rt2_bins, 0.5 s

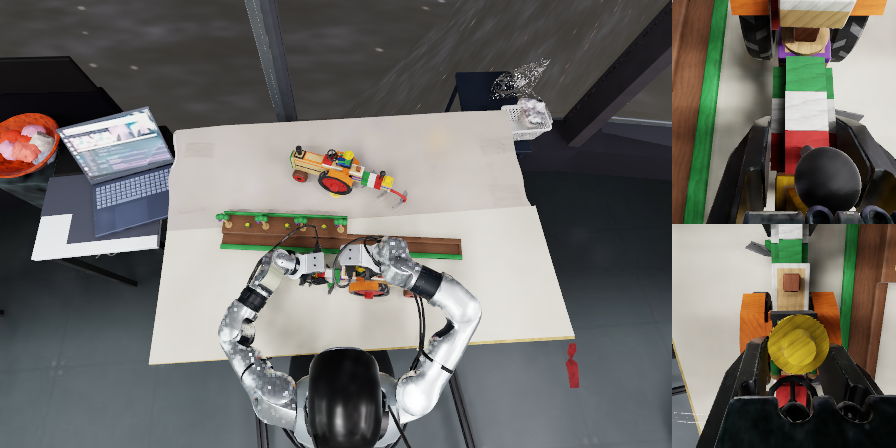R 295 -58 169, 3 30 -95, 100 -9 1, 31. L 304 43 75, -6 -71 -70, -100 8 1, 38. Camera 77 4 1031, 37 1 -93, -3 -100 -2

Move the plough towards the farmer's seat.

0 128 128 128 128 128 128 201 128 126 129 128 128 128 183
